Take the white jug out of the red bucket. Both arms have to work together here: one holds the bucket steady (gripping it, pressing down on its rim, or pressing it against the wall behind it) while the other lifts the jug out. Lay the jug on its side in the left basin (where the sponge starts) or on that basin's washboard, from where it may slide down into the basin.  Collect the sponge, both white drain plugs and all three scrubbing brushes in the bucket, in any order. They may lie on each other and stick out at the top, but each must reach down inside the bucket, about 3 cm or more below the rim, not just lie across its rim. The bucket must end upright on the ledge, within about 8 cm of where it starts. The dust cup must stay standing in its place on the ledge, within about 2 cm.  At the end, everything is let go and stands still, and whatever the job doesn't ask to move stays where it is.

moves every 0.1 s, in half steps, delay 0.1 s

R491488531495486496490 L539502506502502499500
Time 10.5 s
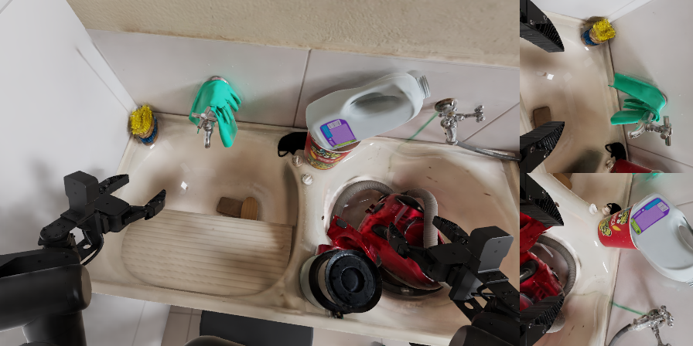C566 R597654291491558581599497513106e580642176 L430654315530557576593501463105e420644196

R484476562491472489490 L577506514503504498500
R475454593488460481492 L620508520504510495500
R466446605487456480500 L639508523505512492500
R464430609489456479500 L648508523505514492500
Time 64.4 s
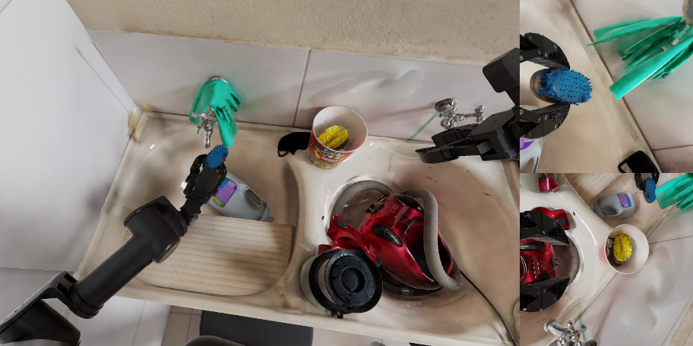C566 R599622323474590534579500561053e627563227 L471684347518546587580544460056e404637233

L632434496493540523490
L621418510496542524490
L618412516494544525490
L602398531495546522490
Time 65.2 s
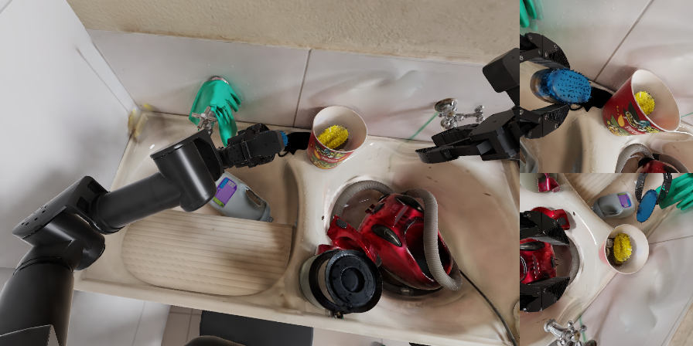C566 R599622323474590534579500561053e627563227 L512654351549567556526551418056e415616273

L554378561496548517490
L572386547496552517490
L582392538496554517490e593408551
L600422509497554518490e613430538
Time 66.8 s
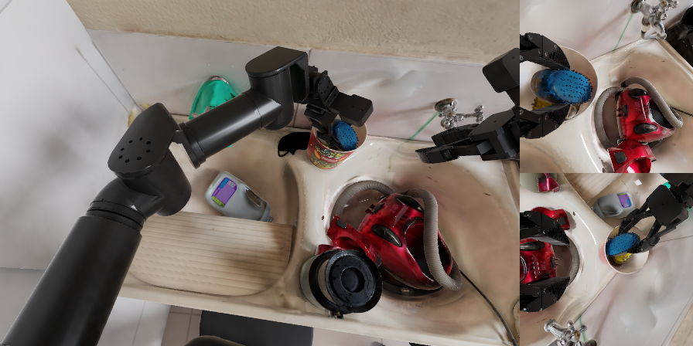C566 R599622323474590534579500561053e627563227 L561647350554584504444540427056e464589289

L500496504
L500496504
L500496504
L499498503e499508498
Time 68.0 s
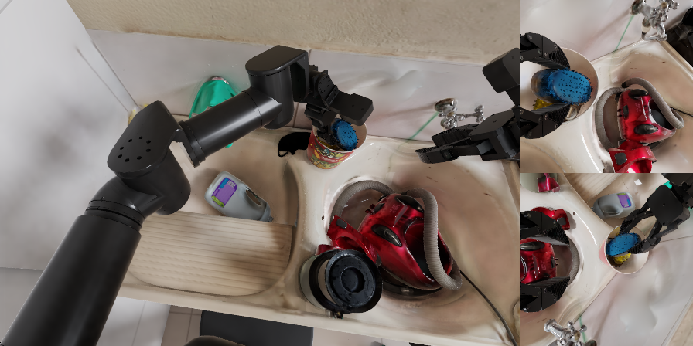C566 R599622323474590534579500561053e627563227 L562646351555583505445541427057e464588289

L500500500500500500511
L498500501
L483478499
L468454498
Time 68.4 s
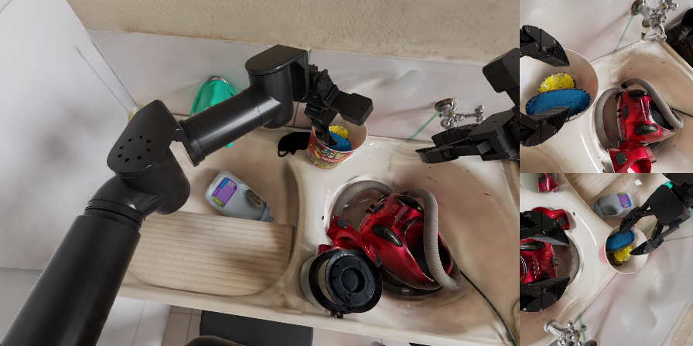C566 R599622323474590534579500561053e627563227 L561645351555583505445541427068e461587290

L453432496
L450422491
L443426484
L439434474
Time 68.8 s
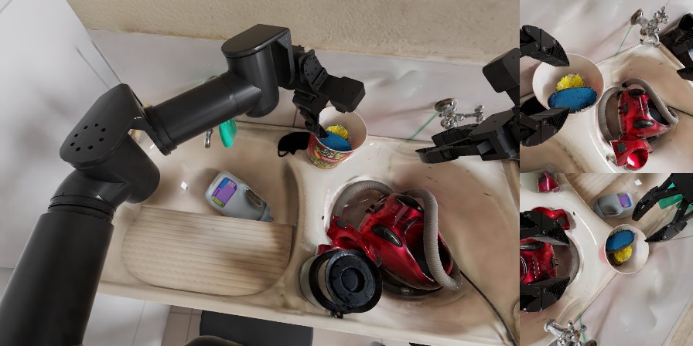C566 R599622323474590534579500561053e627563227 L550632350555584505445540427068e448582292

L433442468
L432442467
L441452469
L453458473
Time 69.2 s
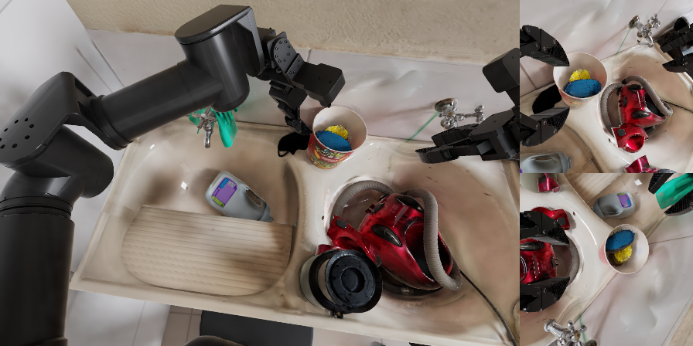C566 R599622323474590534579500561053e627563227 L536621344555584505445541427068e434578291

L475478482
L494490494
L501500497
hold
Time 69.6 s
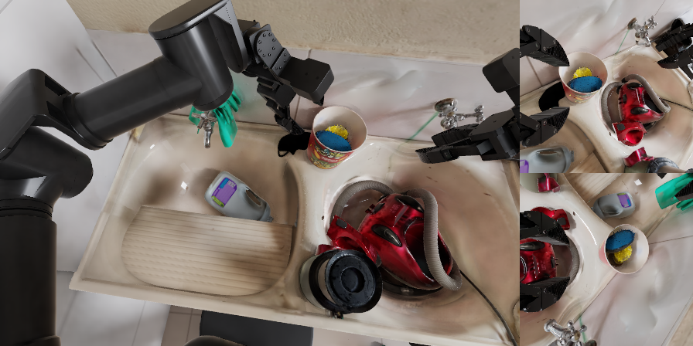C566 R599622323474590534579500561053e627563227 L533618342555583505445541427068e428577291

hold
hold
hold
hold
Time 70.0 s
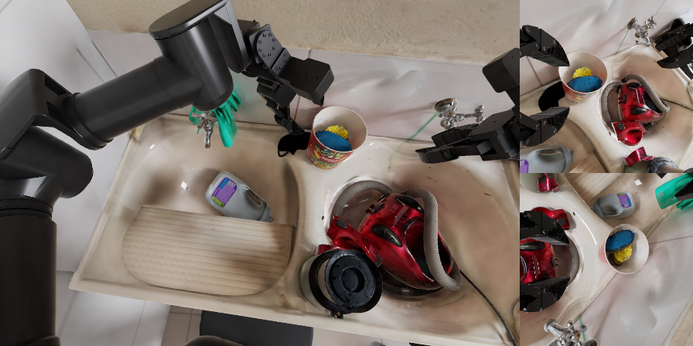C566 R599622323474590534579500561053e627563227 L533618342555583505445541427068e428577291

hold
hold
hold
hold
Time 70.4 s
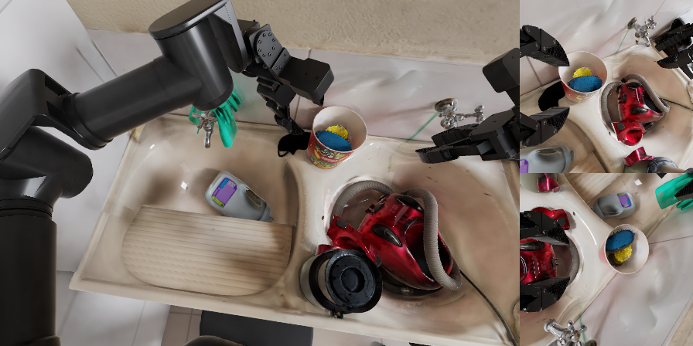C566 R599622323474590534579500561053e627563227 L533618342555583505445541427068e428577291

hold
hold
hold
hold
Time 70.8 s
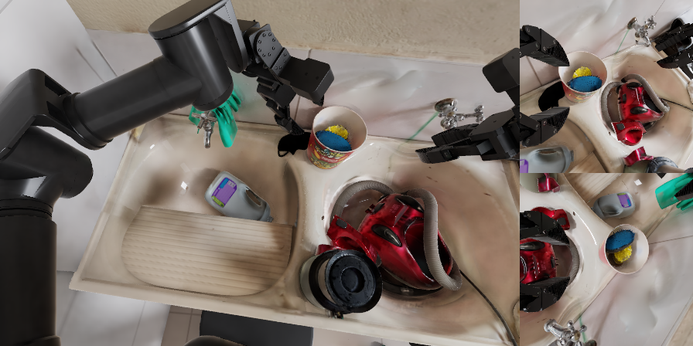C566 R599622323474590534579500561053e627563227 L533618342555583505445541427068e428577291

done
